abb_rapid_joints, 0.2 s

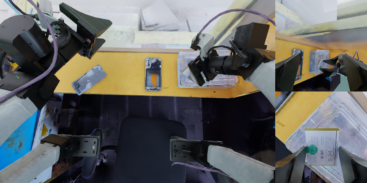R joints -8 87 54 -36 -28 -50, 313 -237 76, 38 42 -83, 73 -68 -1, 63. L joints -10 70 41 14 18 -63, 367 103 232, 85 -46 -26, 3 -45 89, 86. Camera 108 -19 578, 22 3 -97, 4 -100 -2
T_ROB_R: MoveAbsJ [-8.1,87.3,54.0,-35.7,-27.9,-49.7], vmax, fine, tool0;
T_ROB_R: g_MoveTo 63.5;
T_ROB_L: MoveAbsJ [-9.7,69.9,41.0,13.6,17.7,-62.8], vmax, fine, tool0;
T_ROB_L: g_MoveTo 86.4;

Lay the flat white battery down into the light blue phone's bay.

T_ROB_R: MoveAbsJ [-5.8,83.2,54.2,-34.9,-21.4,-42.8], vmax, fine, tool0;
T_ROB_R: g_MoveTo 22.6;
T_ROB_L: MoveAbsJ [-7.2,65.8,42.8,-3.7,18.1,-35.1], vmax, fine, tool0;
T_ROB_L: g_MoveTo 87.0;
